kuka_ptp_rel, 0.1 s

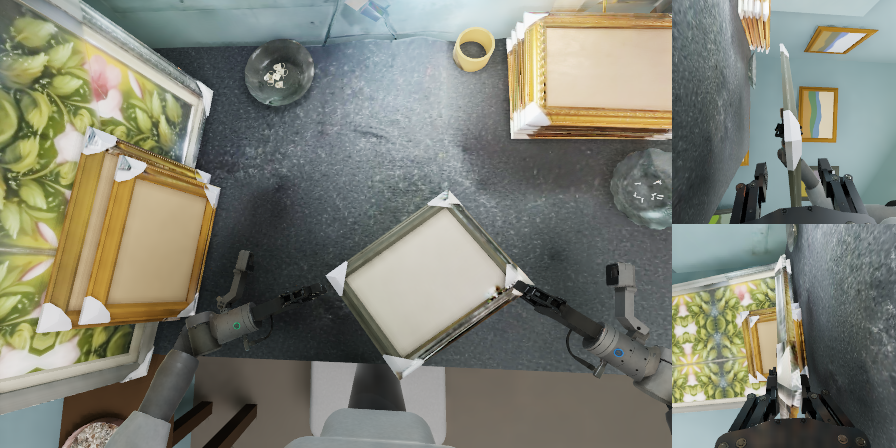R joints -44 52 8 -94 101 47 47, 280 -257 167, 54 84 -11, -9 -7 -99, 20. L joints 26 43 12 -93 -98 49 -42, 264 120 138, 39 -92 2, 11 6 99, 49. Camera 298 4 880, 13 11 -99, 2 -99 -11

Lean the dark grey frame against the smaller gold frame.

R: PTP_REL {A1 0.01, A2 0.04, A3 0.03, A4 -0.04, A5 0.01, A6 0.01, A7 -0.12}
R: GRIP(0.0)
L: PTP_REL {A1 -0.59, A2 -0.81, A3 0.55, A4 -0.05, A5 0.15, A6 -0.38, A7 0.68}
L: GRIP(49.8)
